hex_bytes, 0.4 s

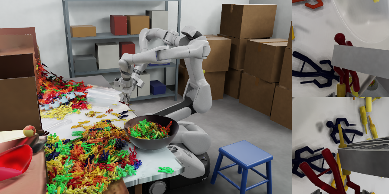R -175 743 1943, -42 73 -54, -32 -68 -66, 38. L -139 740 1908, -2 91 41, 36 -37 85, 7. Camera 833, 0 34 94, 100 0 0

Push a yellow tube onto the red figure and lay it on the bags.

7F88107FE800800800BE580E7F17ED8067F47EECDA
